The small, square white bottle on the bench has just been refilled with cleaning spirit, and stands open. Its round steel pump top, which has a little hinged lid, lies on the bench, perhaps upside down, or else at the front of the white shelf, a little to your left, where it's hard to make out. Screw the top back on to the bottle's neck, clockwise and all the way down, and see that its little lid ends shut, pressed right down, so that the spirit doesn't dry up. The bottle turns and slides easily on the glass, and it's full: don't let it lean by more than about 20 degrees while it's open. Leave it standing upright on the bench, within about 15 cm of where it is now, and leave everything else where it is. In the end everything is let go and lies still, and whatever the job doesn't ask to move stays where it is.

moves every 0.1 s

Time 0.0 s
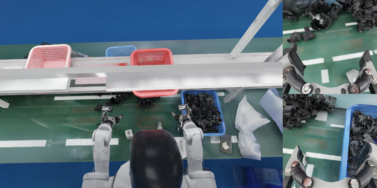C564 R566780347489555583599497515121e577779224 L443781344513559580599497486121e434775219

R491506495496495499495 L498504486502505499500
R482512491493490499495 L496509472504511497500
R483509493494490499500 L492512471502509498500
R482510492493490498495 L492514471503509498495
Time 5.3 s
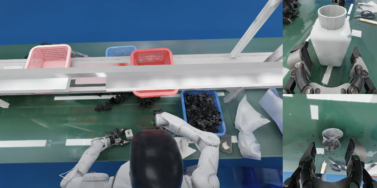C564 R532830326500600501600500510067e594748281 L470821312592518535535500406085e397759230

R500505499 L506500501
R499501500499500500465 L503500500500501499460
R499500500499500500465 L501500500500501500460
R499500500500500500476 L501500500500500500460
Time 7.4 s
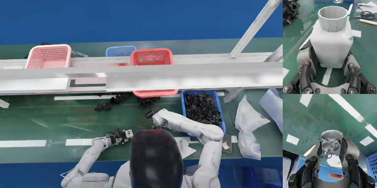C564 R527813324500600499577501564040e595732289 L471821312592517534535500406052e398760231

R487477500501480500490
R485478500501480500490e491474513
R484479500501480500490e489471514
R485479502502480499490
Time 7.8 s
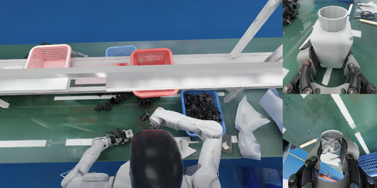C564 R522807322499600498559502581040e592725293 L471821312592517534535500406052e398760231

R483481501502480499490
R481483499501480500490
R481484498501480500490e484475510
R480485498501480500490e482471511
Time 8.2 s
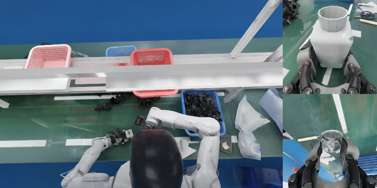C564 R513800320499600498529502596040e586719297 L471821312592517534535500406052e398760231

R481484501502480499490
R480486500502480499490
R480487499501480499490
R479488498501480500490e478478506
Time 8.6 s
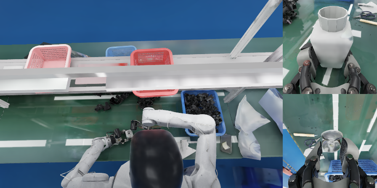C564 R505796318499600499500501600040e578713299 L471821312592517534535500406052e398760231

R478489499501480500490e477475505
R480489500502480499490
R478490499502480500490
R477492498501480500490
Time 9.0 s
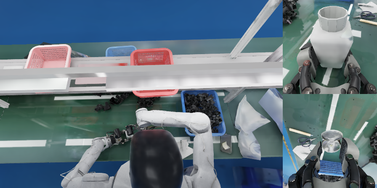C564 R498793316500600499474501597040e571708300 L471821312592517534535500406052e398760231

R476492498501481500490e475485501
R476493498501481500490e474484500
R478493499502480499490
R477495499502480500490
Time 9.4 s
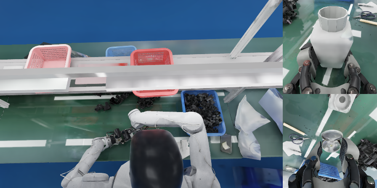C564 R487791314500600499445500583040e561704300 L471821312592517534535500406052e398760231

R476496497501480500490
R476498496500480500490
R475501495500480500490
R476504494500481500490
